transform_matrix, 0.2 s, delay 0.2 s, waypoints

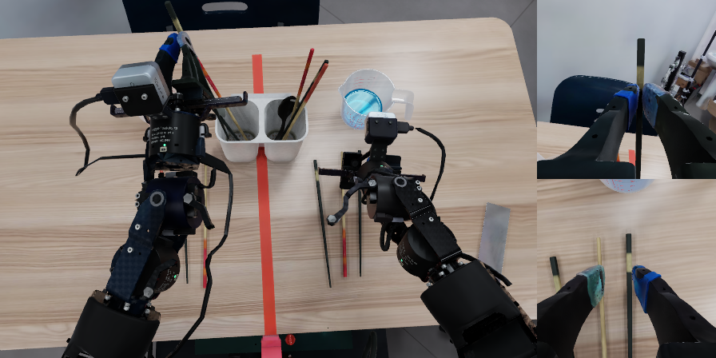R 369 -173 51, 54 -4 -84, -10 -99 -2, 22. L 444 95 321, 99 -5 10, -7 -97 25, 5. Camera 140 7 754, 28 -2 -96, -5 -100 1
right matrix: 0.837 -0.105 0.537 0.369 -0.097 -0.994 -0.043 -0.173 0.539 -0.016 -0.842 0.051; gripper: 0.022
left matrix: -0.086 -0.069 0.994 0.444 0.256 -0.966 -0.045 0.095 0.963 0.251 0.101 0.321; gripper: 0.005

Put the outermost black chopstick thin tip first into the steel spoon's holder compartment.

right matrix: 0.888 -0.099 0.449 0.364 -0.090 -0.995 -0.042 -0.177 0.451 -0.003 -0.893 0.039
left matrix: -0.179 -0.096 0.979 0.451 0.257 -0.965 -0.047 0.081 0.950 0.243 0.197 0.322; gripper: 0.000
